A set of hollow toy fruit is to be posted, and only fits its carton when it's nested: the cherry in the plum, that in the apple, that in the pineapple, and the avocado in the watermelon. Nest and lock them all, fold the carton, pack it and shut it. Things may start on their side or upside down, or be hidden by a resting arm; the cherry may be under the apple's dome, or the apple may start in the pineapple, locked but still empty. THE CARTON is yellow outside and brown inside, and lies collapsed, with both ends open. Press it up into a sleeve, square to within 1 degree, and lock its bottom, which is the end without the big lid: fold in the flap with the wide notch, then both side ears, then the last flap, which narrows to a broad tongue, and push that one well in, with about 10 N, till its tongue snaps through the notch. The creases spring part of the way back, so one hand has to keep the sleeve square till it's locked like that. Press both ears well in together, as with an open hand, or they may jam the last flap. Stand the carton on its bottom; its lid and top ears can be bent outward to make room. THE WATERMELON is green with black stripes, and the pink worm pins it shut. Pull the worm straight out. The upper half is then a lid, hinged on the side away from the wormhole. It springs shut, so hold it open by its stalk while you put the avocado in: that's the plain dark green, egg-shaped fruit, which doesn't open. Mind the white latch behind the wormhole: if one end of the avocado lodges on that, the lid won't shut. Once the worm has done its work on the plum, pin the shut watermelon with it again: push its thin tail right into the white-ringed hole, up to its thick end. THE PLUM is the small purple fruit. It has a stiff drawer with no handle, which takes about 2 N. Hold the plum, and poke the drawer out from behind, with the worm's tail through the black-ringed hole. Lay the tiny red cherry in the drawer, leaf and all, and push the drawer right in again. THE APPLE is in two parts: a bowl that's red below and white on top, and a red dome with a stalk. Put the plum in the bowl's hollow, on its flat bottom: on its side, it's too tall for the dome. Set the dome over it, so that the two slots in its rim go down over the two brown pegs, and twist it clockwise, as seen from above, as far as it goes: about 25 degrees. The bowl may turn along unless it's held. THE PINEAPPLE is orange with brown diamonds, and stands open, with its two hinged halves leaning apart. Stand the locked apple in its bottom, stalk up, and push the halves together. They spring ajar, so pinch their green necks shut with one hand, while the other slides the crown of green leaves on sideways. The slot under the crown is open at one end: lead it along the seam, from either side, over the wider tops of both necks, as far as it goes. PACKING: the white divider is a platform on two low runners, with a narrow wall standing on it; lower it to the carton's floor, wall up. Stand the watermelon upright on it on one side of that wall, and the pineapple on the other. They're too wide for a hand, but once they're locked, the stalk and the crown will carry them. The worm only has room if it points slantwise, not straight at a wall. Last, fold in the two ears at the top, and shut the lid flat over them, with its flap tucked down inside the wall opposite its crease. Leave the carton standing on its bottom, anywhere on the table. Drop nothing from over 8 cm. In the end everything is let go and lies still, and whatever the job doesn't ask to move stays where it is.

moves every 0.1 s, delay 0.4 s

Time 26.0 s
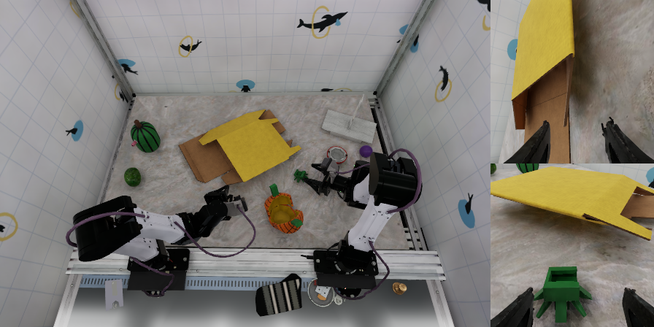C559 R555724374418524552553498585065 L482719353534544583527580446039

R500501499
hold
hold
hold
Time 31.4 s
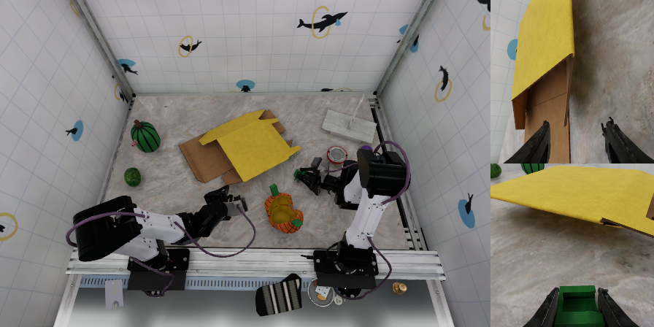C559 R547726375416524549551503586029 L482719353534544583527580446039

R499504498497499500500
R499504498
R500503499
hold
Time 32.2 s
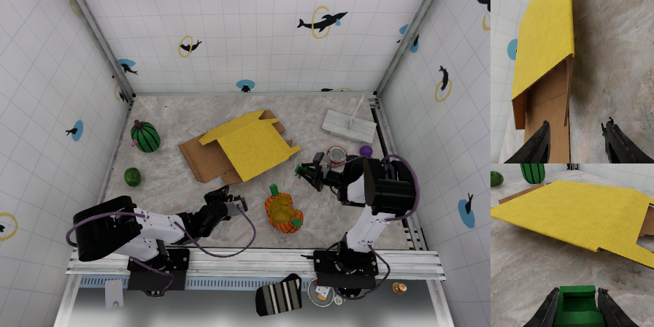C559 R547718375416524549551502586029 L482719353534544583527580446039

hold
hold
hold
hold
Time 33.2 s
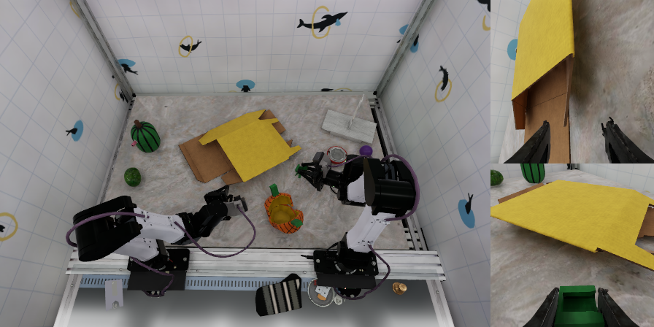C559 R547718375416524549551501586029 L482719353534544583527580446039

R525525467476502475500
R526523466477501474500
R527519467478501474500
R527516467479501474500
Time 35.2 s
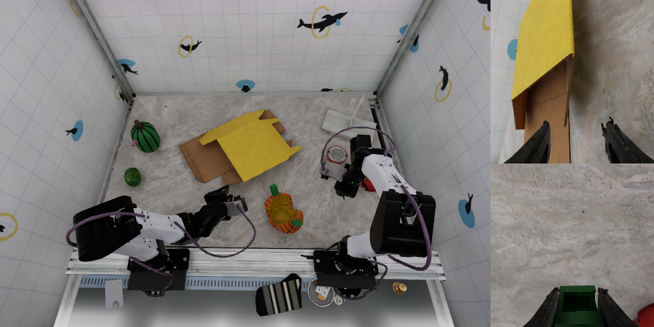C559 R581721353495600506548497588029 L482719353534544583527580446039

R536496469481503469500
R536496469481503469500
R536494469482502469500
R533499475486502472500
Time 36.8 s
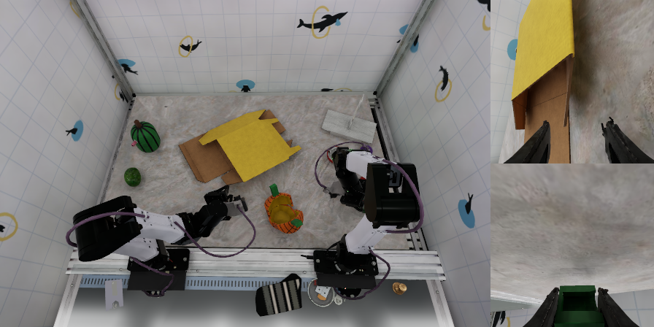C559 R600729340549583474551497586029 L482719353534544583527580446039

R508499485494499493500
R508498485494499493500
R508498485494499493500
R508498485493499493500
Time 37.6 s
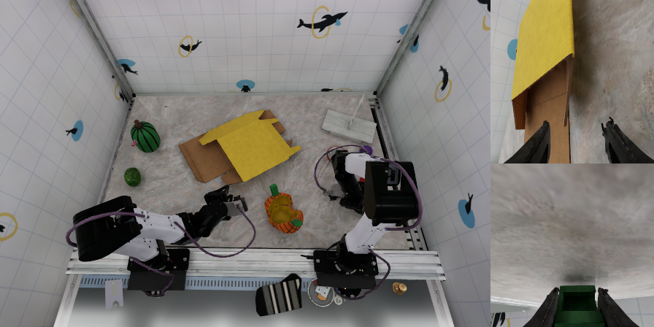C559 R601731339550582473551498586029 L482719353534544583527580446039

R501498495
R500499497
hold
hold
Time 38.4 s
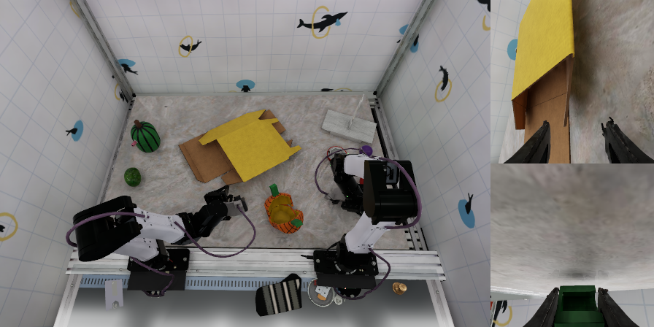C559 R602731336555578469550499587029 L482719353534544583527580446039

R499500501500500501508
hold
hold
hold
hold
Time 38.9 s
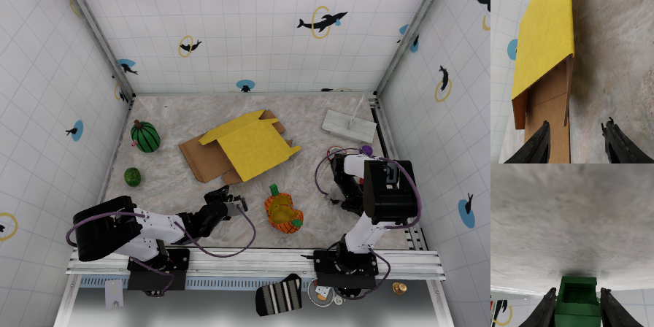C559 R602731336555577469550499587036 L482719353534544583527580446039

hold
R499500501500500501514
R499500501500500501514
R499500501500500501508
hold
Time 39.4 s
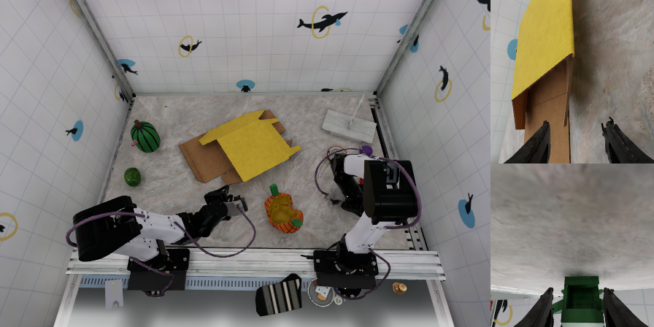C559 R602731336555577469550499587037 L482719353534544583527580446039

hold
hold
R500500501501500500515
R500500501501500500515
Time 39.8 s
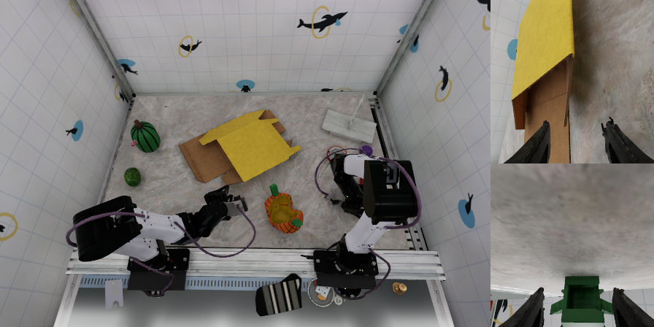C559 R602731336555577469550499587050 L482719353534544583527580446039

R500500501501500500508
hold
hold
hold
R500498495498501500500
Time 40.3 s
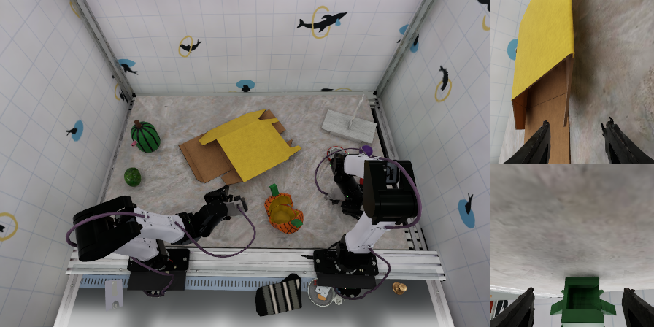C559 R602731336555578469550500586065 L482719353534544583527580446039

R499496489496502500500
R496488492496502500500
R493480496497502500500
R490473501
R488470503
R488470506502501499500
R489472509504500499500
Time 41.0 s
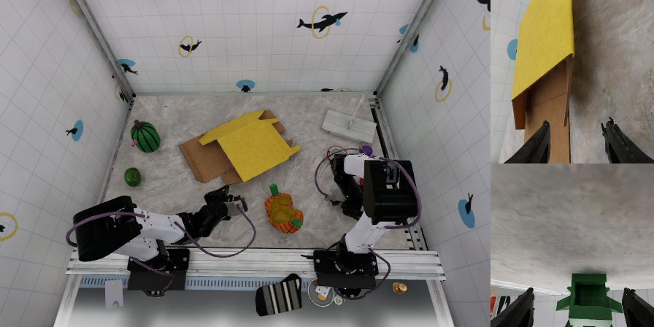C559 R602729335554577466550503586065 L482719353534544583527580446039

R493480505503501499500
R497487500
R499493496
R499495497
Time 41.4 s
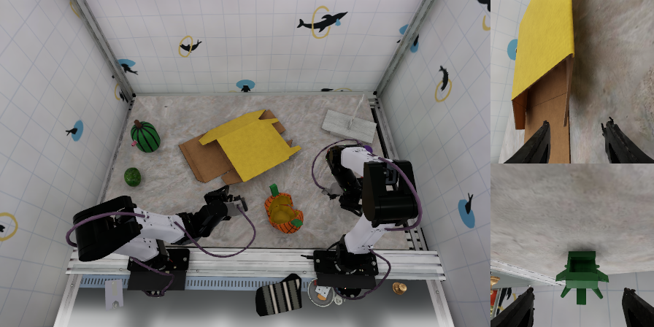C559 R598722339555577468549502587065 L482719353534544583527580446039

R499495498
R499496499
R499496500
R500497500
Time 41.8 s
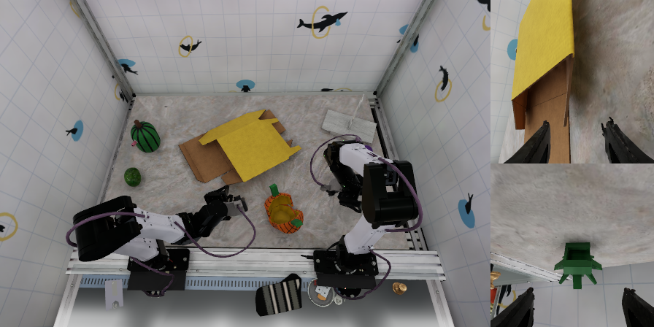C559 R597719340555577468549501587065 L482719353534544583527580446039

hold
hold
hold
hold
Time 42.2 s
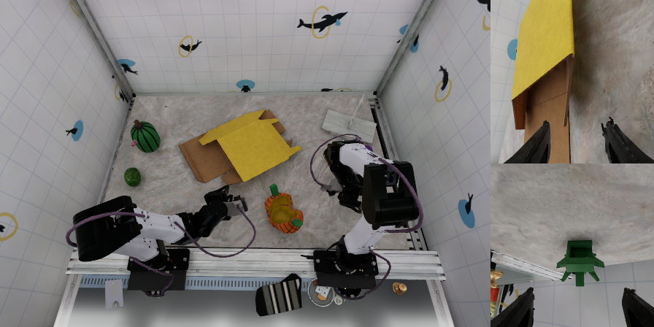C559 R597718339555577468550500587065 L482719353534544583527580446039

R503499499503498507486
R505499498506496514486
R507498497509494520477
R509502497509492522485
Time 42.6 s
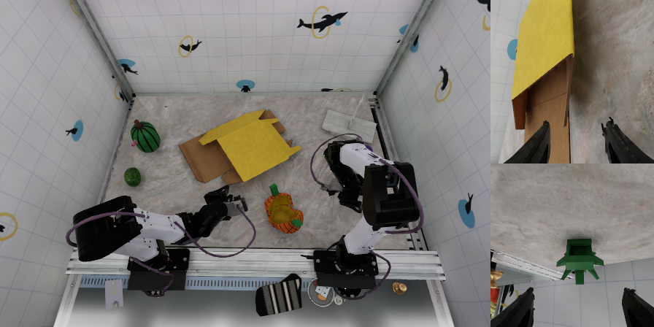C559 R597718339555578469550499586065 L482719353534544583527580446039

R507506499508490523478
R505509502508488524485
R504509504509488524478
R504508505511487524486
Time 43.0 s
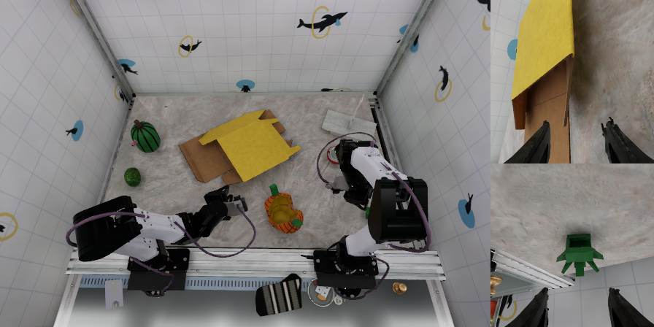C559 R599715338545586475551498586041 L482719353534544583527580446039

R507508506511485520485
R510508507510483517492
R514510507508486511500
R519511506507490506500
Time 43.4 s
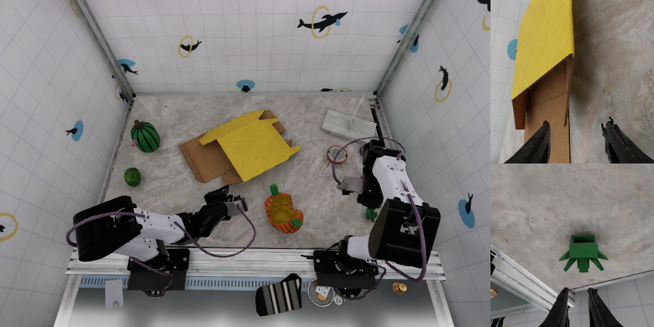C559 R602714335525595484548502588011 L482719353534544583527580446039

R519513506506494502500
R518516506505497501500
R511520507504497500500
R507523507503497500500
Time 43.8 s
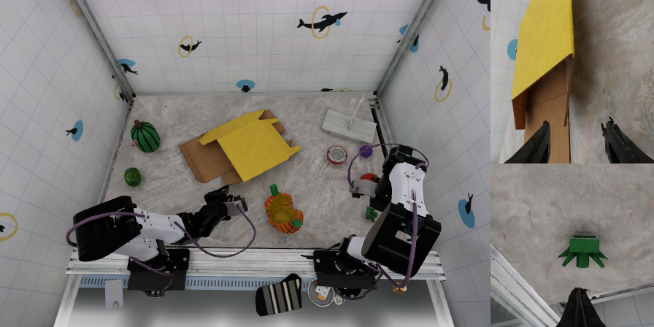C559 R606714333512599492541503591000 L482719353534544583527580446039

R503524506502497501500
R502524504501498502500
R502520504
R503515505502500501500
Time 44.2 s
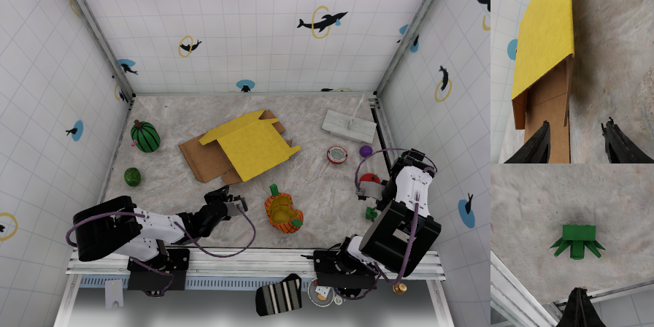C559 R610716333511599494540501591000 L482719353534544583527580446039

R501512507
R499511508
R496511508
R494511508
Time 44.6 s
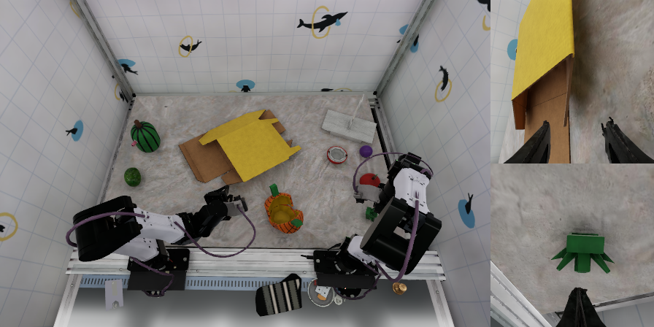C559 R609720332510599493540503592000 L482719353534544583527580446039

R493510509
R493510509
R493509509
R493509508
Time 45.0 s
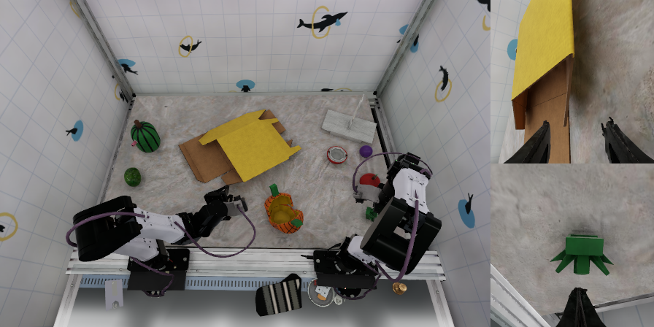C559 R609720332510599493540502592000 L482719353534544583527580446039

R492509508
R492509507
R492509507
R492509506
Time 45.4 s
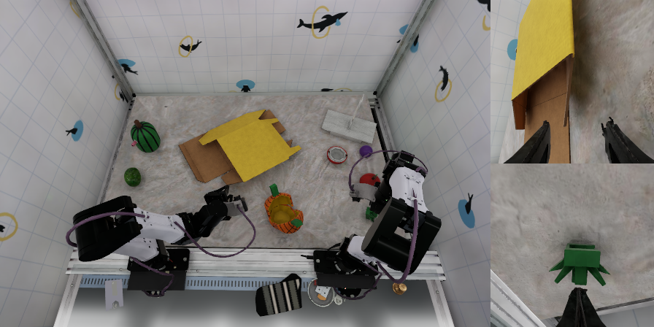C559 R607720334510599493539502592000 L482719353534544583527580446039

R491509506
R491509506
R491509505
R491509505501499501500
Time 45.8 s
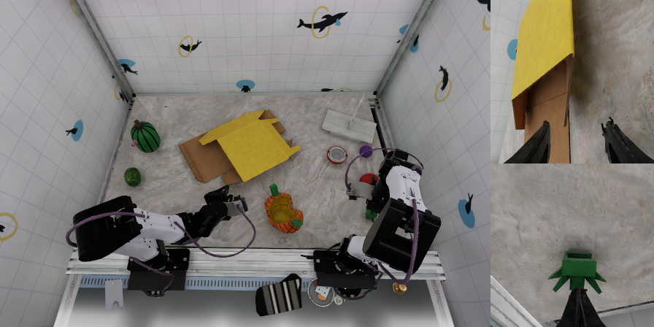C559 R604720335510599494539502592000 L482719353534544583527580446039

R492509499499500502500
R492509493497501503500
R493500494497501503500
R492492495497501503500
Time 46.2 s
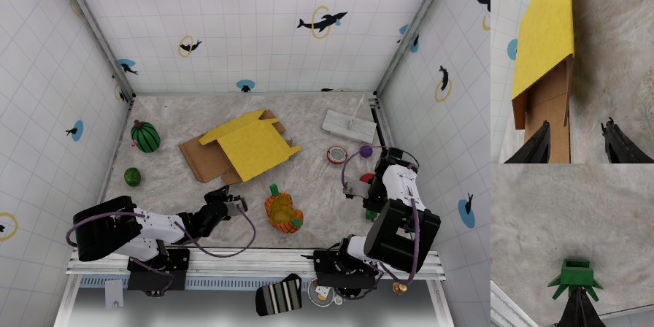C559 R602720337511599494539501592000 L482719353534544583527580446039

R492485499
R494478505
R496476510504500500500
R496477512505499500500
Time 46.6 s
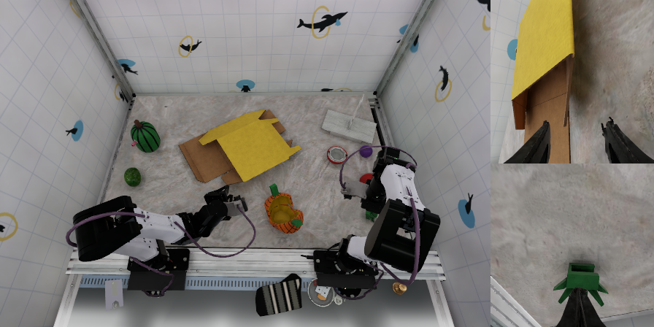C559 R600720335510599492539504592000 L482719353534544583527580446039

R497486510504499500500
R498494507503500501500
R499500504
R499500505
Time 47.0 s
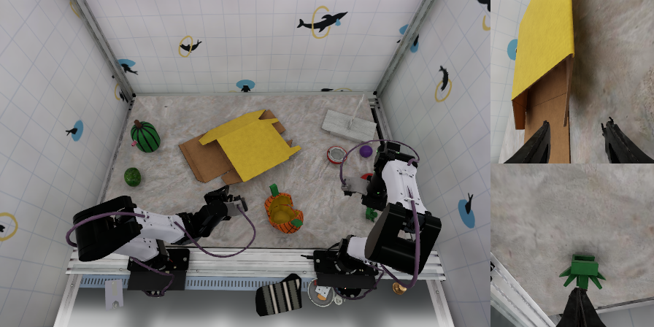C559 R599713337510599492539504592000 L482719353534544583527580446039

R499501506
R500501506
R500500506
R501500506
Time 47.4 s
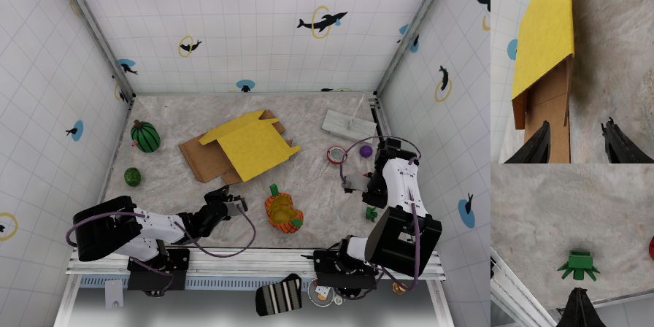C559 R599711337510599493538503592000 L482719353534544583527580446039

R501500505
R502500505
R502500505
R502500504
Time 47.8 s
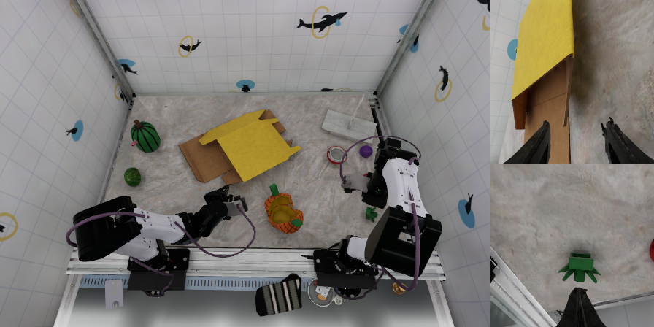C559 R598711337509599493538503592000 L482719353534544583527580446039

R501500503
R501500502
hold
hold
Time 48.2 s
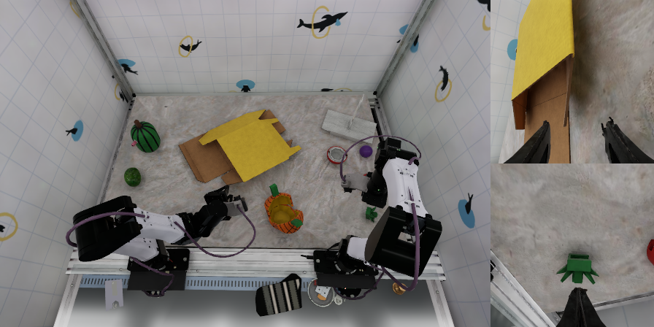C559 R598711338509599494538502592000 L482719353534544583527580446039

hold
hold
R511505498500497499500
R521508496501495499500
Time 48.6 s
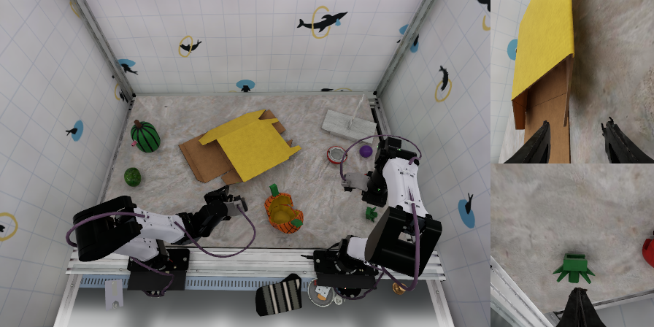C559 R598710339509599496538500592000 L482719353534544583527580446039

R529512492501497499500
R529515487499498499500
R517515488498498500500
R512517489497498501500
R510518490497499501500
R507521490497500501500
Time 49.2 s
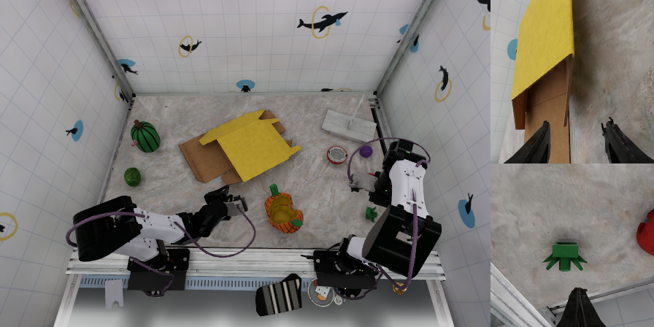C559 R605711338511599499540497592000 L482719353534544583527580446039

R502522492497499501500
R499522494498498501500
R499520495498498501500
R499518495498498501500
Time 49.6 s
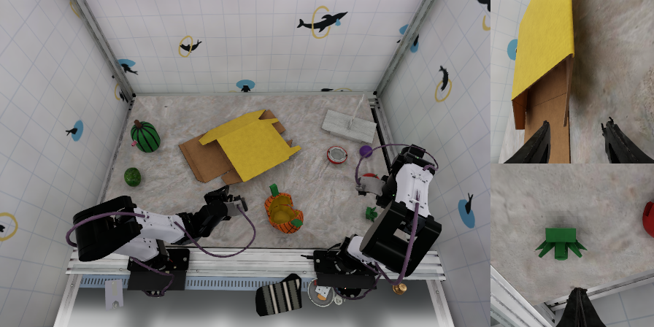C559 R611714337511599499541496591000 L482719353534544583527580446039

R497516493497499501500
R496516491496499502500
R495517489495499503500
R495516489495499503500
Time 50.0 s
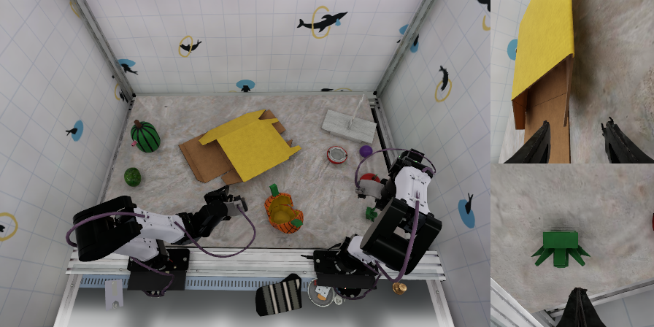C559 R611717336512599499541496591000 L482719353534544583527580446039

R495514490496499502500
R496511490496499502500
R496509491496499502500
R496508491496499502500
